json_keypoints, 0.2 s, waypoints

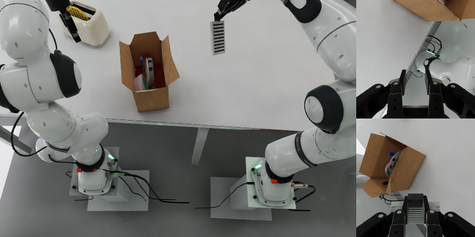R 450 -95 379, -10 56 -82, 59 -63 -50, 24. L 367 443 307, -43 -28 -86, -70 -49 51, 34. Camera -313 19 1129, 41 2 -91, 6 -100 1
{"right": {"points": [462.8, -161.9, 477.7, 437.3, -81.0, 390.0, 463.2, -108.9, 367.8]}, "left": {"points": [418.7, 476.8, 410.2, 348.1, 430.1, 321.0, 385.7, 456.5, 293.5]}}

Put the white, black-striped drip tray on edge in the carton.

{"right": {"points": [456.9, -131.3, 488.0, 438.9, -52.9, 398.4, 453.0, -63.3, 388.7]}, "left": {"points": [418.7, 477.0, 410.2, 348.0, 430.2, 321.1, 385.8, 456.7, 293.4]}}
